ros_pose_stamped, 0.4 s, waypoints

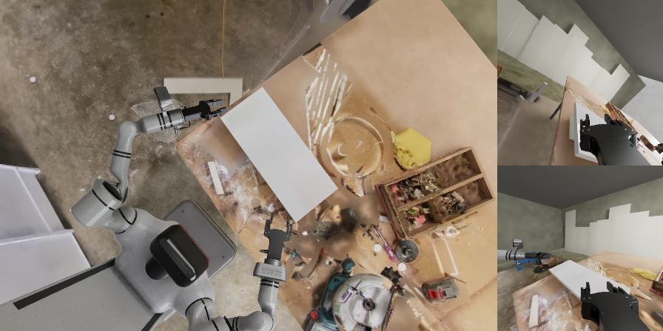R 335 -140 212, 76 58 -29, 61 -79 0, 48. L 439 289 169, 90 -38 -22, -18 -78 60, 44. Camera 293 -31 1509, 6 7 -100, 75 -66 0
right_pose: {position: {x: 0.3351, y: -0.1401, z: 0.2115}, orientation: {x: -0.761, y: -0.259, z: -0.564, w: 0.191}}
right_gripper: {position: 0.0483}
left_pose: {position: {x: 0.4391, y: 0.2887, z: 0.1689}, orientation: {x: 0.776, y: 0.100, z: 0.536, w: 0.317}}
left_gripper: {position: 0.0444}

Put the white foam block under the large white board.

right_pose: {position: {x: 0.2749, y: -0.0301, z: 0.1440}, orientation: {x: -0.736, y: -0.340, z: -0.530, w: 0.248}}
right_gripper: {position: 0.0484}
left_pose: {position: {x: 0.3910, y: 0.2671, z: 0.1412}, orientation: {x: 0.726, y: 0.236, z: 0.460, w: 0.453}}
left_gripper: {position: 0.0439}
